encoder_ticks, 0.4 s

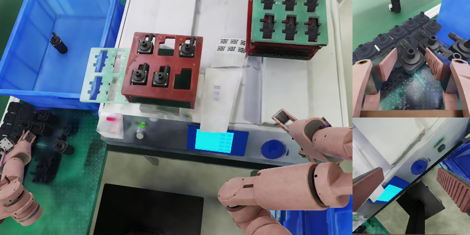R joints -58 102 154 -138 -22 135 -19, 390 -454 255, 29 -1 -96, -67 -72 -19, 81. L joints -75 -108 144 -96 67 108 -102, 330 386 81, 50 58 -64, 75 -66 -1, 49. Camera 202 -239 875, 31 11 -94, 14 -99 -7
1384,3207,3803,474,1799,3584,1836,81,1195,820,3687,959,2811,3279,886,49

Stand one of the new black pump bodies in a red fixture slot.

1384,3207,3803,474,1799,3584,1836,81,1151,798,3746,818,2872,3413,1041,6
